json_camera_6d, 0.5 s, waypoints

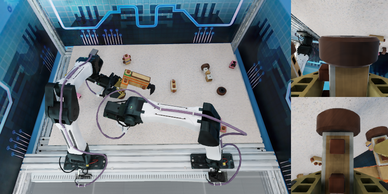R -46 46 831, 3 -16 99, -80 -60 -7, 31. L -110 -31 913, 83 41 38, 10 -77 62, 42. Camera 933, -2 -49 -87
{"right": {"position": [-0.046, 0.046, 0.831], "rotation": [-0.600, 0.787, 0.142, -0.799, -0.596, -0.074], "gripper": 0.031}, "left": {"position": [-0.110, -0.031, 0.913], "rotation": [-0.550, 0.478, 0.685, 0.103, -0.775, 0.624], "gripper": 0.042}}

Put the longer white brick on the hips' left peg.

{"right": {"position": [-0.007, 0.023, 0.809], "rotation": [-0.467, 0.818, 0.336, -0.879, -0.472, -0.073], "gripper": 0.018}, "left": {"position": [-0.074, -0.011, 0.897], "rotation": [-0.546, 0.417, 0.727, 0.231, -0.759, 0.609], "gripper": 0.029}}
